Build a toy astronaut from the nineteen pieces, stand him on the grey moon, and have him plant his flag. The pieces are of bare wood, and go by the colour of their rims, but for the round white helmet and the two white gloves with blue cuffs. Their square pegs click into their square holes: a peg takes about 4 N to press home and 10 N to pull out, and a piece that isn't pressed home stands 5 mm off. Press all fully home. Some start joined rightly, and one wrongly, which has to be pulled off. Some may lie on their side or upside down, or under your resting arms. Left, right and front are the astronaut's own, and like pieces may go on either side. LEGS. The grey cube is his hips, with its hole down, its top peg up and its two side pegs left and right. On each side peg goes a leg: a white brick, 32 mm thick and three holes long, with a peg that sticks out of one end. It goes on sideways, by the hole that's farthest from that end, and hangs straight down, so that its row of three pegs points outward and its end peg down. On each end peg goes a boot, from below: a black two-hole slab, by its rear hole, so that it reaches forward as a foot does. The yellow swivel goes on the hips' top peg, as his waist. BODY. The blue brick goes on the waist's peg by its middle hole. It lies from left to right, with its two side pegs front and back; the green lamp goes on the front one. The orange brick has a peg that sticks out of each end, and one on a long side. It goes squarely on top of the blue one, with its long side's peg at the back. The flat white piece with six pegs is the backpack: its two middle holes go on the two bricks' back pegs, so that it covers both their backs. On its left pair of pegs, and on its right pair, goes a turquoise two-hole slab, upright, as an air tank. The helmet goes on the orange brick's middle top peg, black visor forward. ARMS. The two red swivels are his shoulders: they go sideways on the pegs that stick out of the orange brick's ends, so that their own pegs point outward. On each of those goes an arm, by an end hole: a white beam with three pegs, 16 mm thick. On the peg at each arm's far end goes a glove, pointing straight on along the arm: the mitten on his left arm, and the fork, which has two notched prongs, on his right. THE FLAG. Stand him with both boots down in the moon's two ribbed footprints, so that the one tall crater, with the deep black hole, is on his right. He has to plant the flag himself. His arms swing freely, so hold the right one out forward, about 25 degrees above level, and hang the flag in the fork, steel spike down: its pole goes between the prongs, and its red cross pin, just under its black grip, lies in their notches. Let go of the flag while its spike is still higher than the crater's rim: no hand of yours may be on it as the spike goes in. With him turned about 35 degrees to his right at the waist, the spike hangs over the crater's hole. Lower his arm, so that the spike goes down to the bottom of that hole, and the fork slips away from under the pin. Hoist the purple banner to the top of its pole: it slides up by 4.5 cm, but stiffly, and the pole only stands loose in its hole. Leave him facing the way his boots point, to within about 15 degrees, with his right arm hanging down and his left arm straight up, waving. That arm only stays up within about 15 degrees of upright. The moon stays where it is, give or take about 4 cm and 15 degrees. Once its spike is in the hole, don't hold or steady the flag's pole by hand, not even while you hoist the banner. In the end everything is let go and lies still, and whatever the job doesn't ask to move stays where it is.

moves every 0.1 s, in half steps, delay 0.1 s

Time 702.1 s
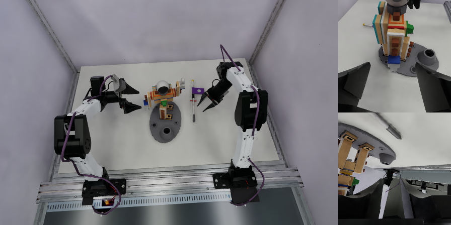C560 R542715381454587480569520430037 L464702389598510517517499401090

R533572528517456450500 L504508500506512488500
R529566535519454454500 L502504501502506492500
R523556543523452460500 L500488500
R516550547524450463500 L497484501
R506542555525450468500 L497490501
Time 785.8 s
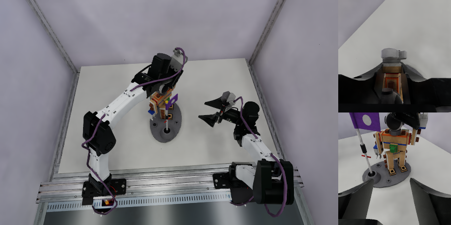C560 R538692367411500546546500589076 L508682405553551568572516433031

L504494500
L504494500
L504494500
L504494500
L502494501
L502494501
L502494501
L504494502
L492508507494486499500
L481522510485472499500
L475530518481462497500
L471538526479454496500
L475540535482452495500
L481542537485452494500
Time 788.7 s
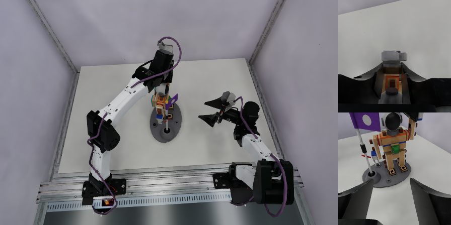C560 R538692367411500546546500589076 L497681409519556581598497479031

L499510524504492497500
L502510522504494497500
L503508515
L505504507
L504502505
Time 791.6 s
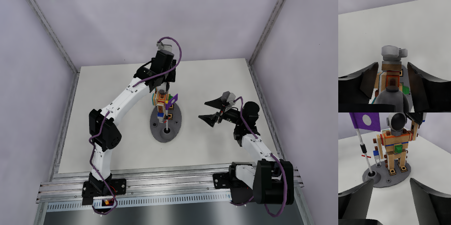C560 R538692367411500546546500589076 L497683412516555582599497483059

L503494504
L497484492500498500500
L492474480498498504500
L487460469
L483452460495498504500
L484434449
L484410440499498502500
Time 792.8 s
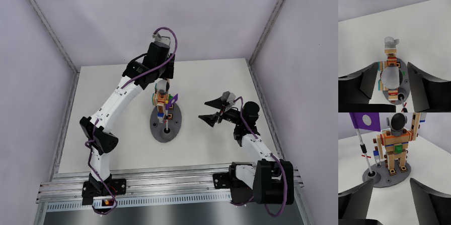C560 R538692367411500546546500589076 L494663400524554581596496474059

L431484455501536503500
L449498467502536501500
L465512473499536502500
L473510477500532500500
L481500481503528499500
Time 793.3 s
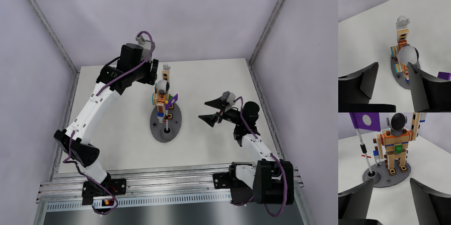C560 R538692367411500546546500589076 L479661393537556574591497458059

L483498480504526497500
L485494481504524497500
L486494484504522497500
L487496486504520497500
L488500485503518499500
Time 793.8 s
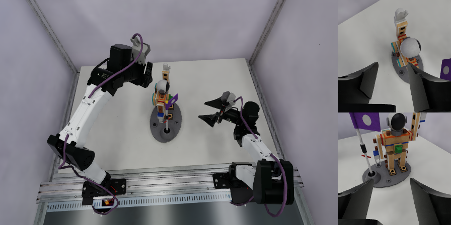C560 R538692367411500546546500589076 L476662390546555569584497446059

L486502484501518498500
L490498488501514498500
L494498490501510498500
L497500489501506498500
L498502490
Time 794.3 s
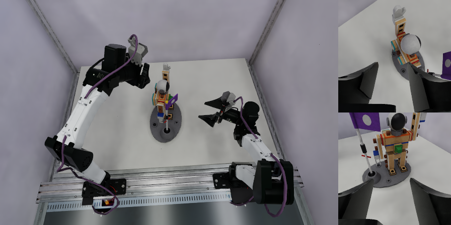C560 R538692367411500546546500589076 L474661390551555566580497440059

L498502490
L497500492
L498498495
L496498498
hold
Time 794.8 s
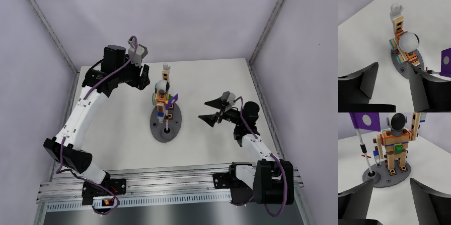C560 R538692367411500546546500589076 L474662388553555565579496439059

hold
hold
hold
hold
hold
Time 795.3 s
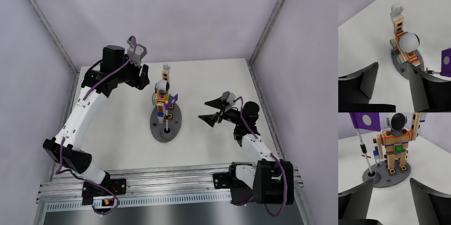C560 R538692367411500546546500589076 L473662388553554566579496439059

hold
hold
hold
hold
hold
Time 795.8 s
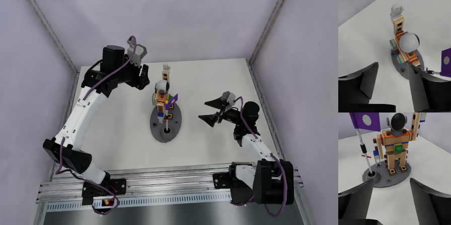C560 R538692367411500546546500589076 L473662388553554566579496439059

hold
hold
hold
hold
hold
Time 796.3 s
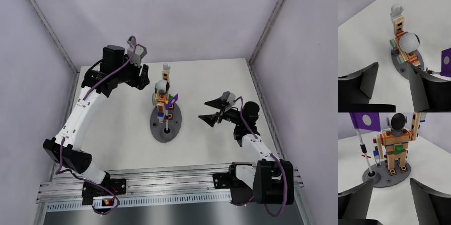C560 R538692367411500546546500589076 L473662388553554566579496439059

done
